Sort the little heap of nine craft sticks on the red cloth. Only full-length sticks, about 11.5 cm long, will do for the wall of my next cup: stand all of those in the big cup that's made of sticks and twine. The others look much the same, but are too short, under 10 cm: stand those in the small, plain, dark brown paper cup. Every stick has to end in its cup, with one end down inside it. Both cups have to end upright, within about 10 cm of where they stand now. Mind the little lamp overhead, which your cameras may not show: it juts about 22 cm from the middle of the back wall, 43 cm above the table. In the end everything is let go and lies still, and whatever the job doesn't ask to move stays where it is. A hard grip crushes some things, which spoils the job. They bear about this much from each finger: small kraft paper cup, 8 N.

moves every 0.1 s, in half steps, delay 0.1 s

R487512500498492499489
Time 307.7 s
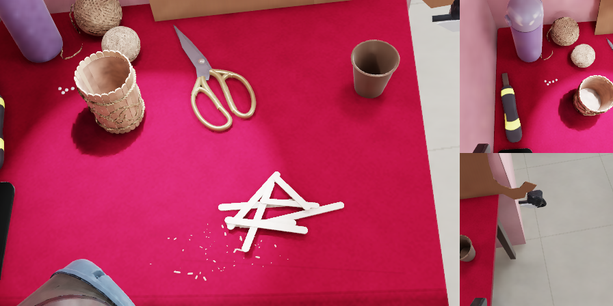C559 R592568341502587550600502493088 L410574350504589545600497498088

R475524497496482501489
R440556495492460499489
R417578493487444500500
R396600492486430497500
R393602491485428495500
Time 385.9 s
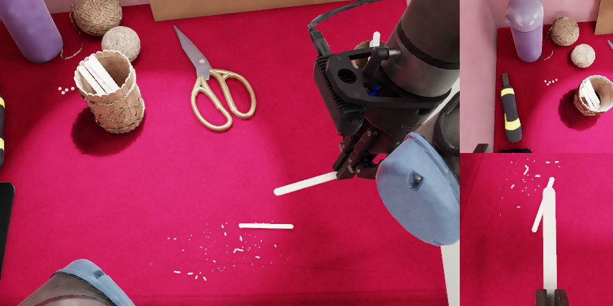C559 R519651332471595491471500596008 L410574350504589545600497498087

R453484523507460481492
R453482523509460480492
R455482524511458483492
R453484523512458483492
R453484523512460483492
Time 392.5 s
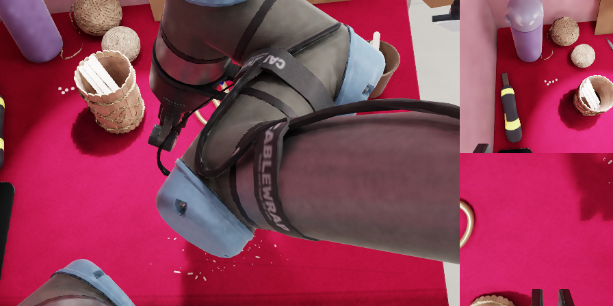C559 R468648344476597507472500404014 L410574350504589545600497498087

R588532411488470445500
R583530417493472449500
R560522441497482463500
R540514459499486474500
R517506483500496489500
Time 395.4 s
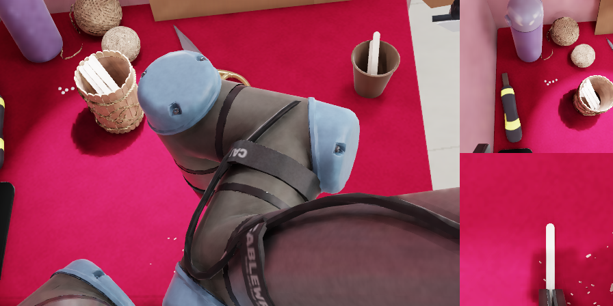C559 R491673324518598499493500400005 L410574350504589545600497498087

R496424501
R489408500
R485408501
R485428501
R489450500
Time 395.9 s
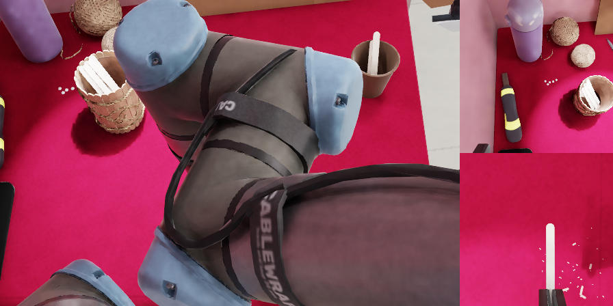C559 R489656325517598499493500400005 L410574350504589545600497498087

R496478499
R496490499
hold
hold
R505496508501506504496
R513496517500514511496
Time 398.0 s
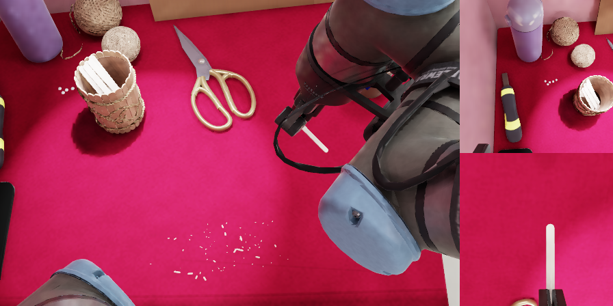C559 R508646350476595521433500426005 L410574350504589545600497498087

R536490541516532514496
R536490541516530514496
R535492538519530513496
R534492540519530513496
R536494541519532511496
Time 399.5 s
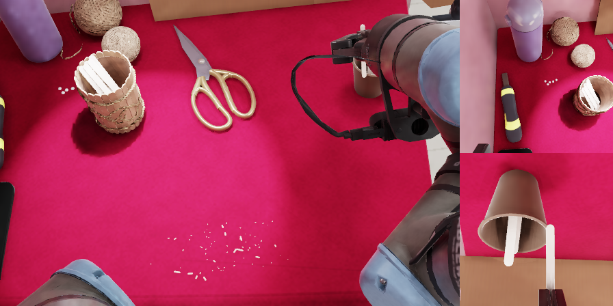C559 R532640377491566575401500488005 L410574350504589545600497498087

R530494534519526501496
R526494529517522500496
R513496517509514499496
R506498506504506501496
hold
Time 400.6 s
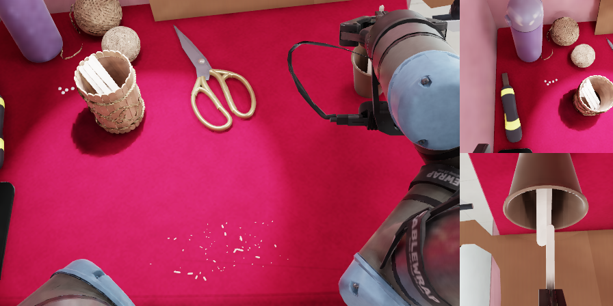C559 R538640385504556583400500505005 L410574350504589545600497498087

R500578494
R497570478
R498552482
R498526487500500500514
R499512496500500500514
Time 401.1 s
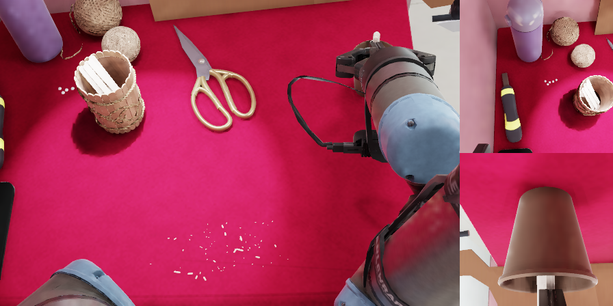C559 R538655383504556583400500505005 L410574350504589545600497498087

R500500500500500500514
hold
hold
hold
R498484493
R498468487
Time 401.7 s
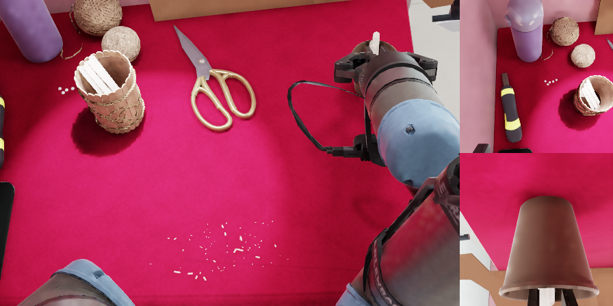C559 R538655383504556582400500505018 L410574350504589545600497498087

R499432468500500500532
R497408454500500500532
R496392435500500500531
R495394426502500501518
R497420437502500501506
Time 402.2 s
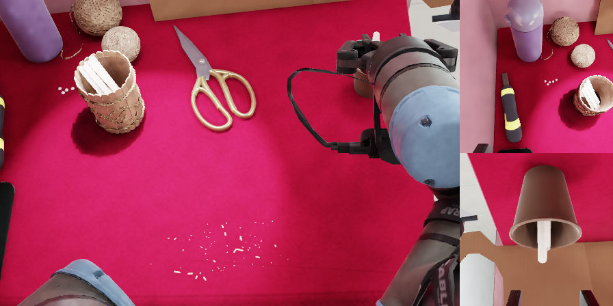C559 R537638373505557582400501505047 L410574350504589545600497498087

R499444457
R500478483
R500490494
hold
hold
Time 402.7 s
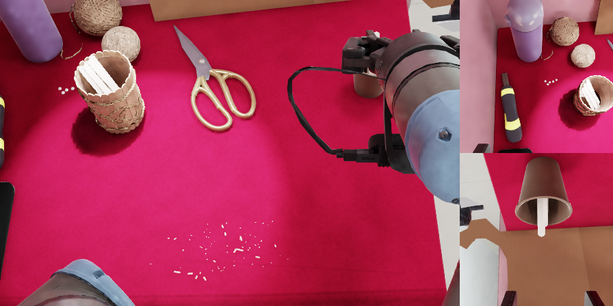C559 R537629366504556583400500505050 L410574350504589545600497498087

hold
hold
hold
hold
hold
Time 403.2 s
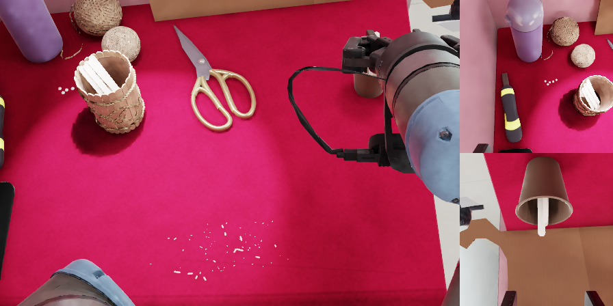C559 R537629366504556583400500505050 L410574350504589545600497498087

hold
hold
hold
hold
hold
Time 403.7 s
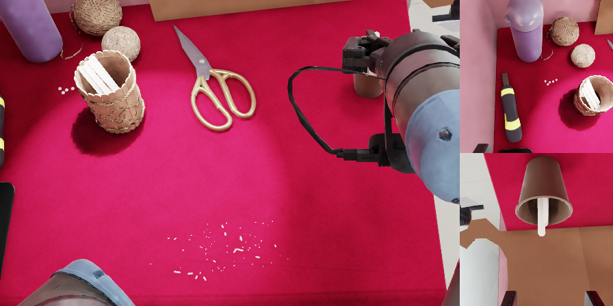C559 R537629366504556583400500505050 L410574350504589545600497498087

hold
hold
hold
hold
hold
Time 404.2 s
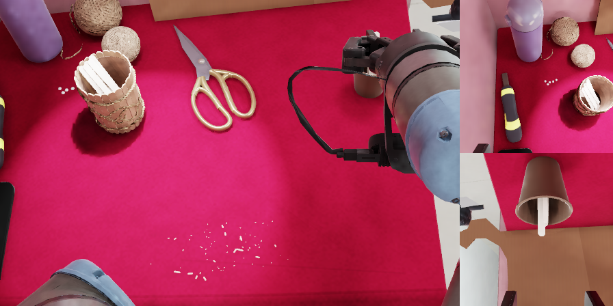C559 R537629366504556583400500505050 L410574350504589545600497498087

done
